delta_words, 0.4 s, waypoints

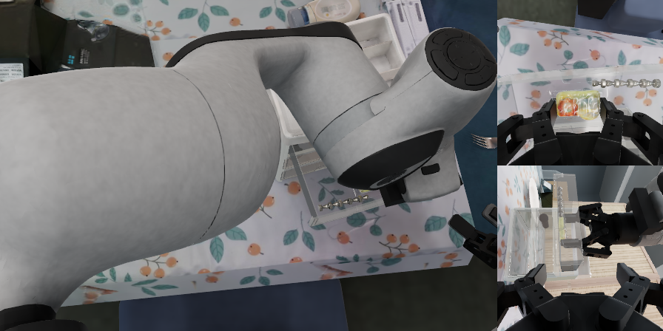R 327 691 171, -76 -14 64, 11 -99 -9, 85. L 192 701 239, 0 100 0, -97 0 -24, 50. Camera 858, 0 94 34, 100 0 0

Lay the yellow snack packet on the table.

R right 0 L left 1 up 9 near 1 tipaway 0 close 1
